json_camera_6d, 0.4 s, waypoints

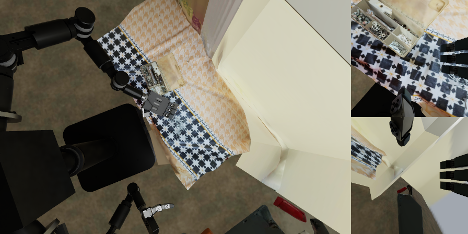R -5 512 983, 86 -32 40, -38 -92 7, 114, tips -112 -40 144, -161 -174 131, -136 -196 131, -109 -214 123. L -125 -50 1160, -34 -19 92, 93 -24 29, 114, tips -112 42 144, -159 172 124, -134 194 127, -107 212 122. Camera 1200, 0 -4 -100
{"right": {"position": [-0.005, 0.512, 0.983], "rotation": [-0.349, 0.212, 0.913, -0.378, -0.923, 0.070], "gripper": 0.114, "thumb": [-0.112, -0.040, 0.144], "index": [-0.161, -0.174, 0.131], "middle": [-0.136, -0.196, 0.131], "ring": [-0.109, -0.214, 0.123]}, "left": {"position": [-0.125, -0.050, 1.160], "rotation": [-0.165, -0.953, -0.256, 0.926, -0.239, 0.294], "gripper": 0.114, "thumb": [-0.112, 0.042, 0.144], "index": [-0.159, 0.172, 0.124], "middle": [-0.134, 0.194, 0.127], "ring": [-0.107, 0.212, 0.122]}}

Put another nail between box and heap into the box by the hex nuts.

{"right": {"position": [-0.005, 0.512, 0.983], "rotation": [-0.349, 0.213, 0.913, -0.377, -0.923, 0.071], "gripper": 0.114, "thumb": [-0.112, -0.040, 0.144], "index": [-0.161, -0.173, 0.131], "middle": [-0.136, -0.195, 0.131], "ring": [-0.109, -0.214, 0.123]}, "left": {"position": [-0.137, -0.036, 1.160], "rotation": [-0.294, -0.919, -0.263, 0.879, -0.368, 0.304], "gripper": 0.114, "thumb": [-0.112, 0.043, 0.144], "index": [-0.160, 0.172, 0.124], "middle": [-0.135, 0.195, 0.126], "ring": [-0.107, 0.212, 0.121]}}
